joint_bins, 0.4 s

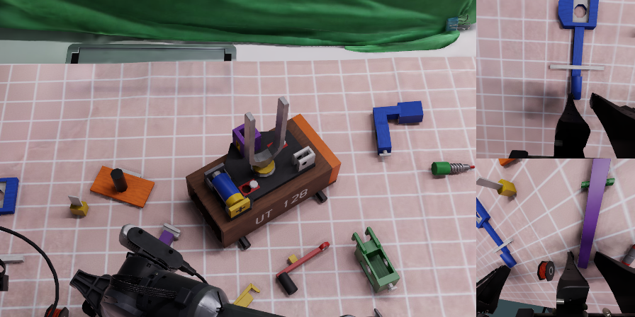R joints 63 133 -107 -1 49 92, 230 186 21, 13 28 -95, -42 -85 -31, 43. L joints 22 83 -37 -11 34 24, 252 383 48, 27 2 -96, 8 -100 0, 31. Camera -1 14 861, 49 1 -87, 3 -100 0

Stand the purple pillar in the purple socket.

128 128 128 127 128 128 96 128 128 128 128 128 128 81
